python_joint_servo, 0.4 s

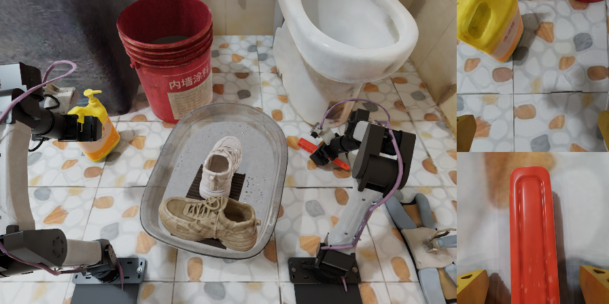R joints -20 118 75 -35 -31 -66, 413 -366 16, 34 43 -83, 77 -64 -1, 66. L joints 12 77 97 -82 5 10, 277 355 306, 48 1 -87, 1 -100 0, 94. Camera -159 -40 856, 56 1 -83, 0 -100 -1
right.servo_j([-0.342, 2.059, 1.303, -0.605, -0.546, -1.160])
right.gripper.move(0.066)
left.servo_j([0.213, 1.340, 1.700, -1.434, 0.094, 0.183])
left.gripper.move(0.094)

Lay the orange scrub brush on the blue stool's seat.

right.servo_j([-0.346, 2.063, 1.305, -0.607, -0.554, -1.162])
right.gripper.move(0.024)
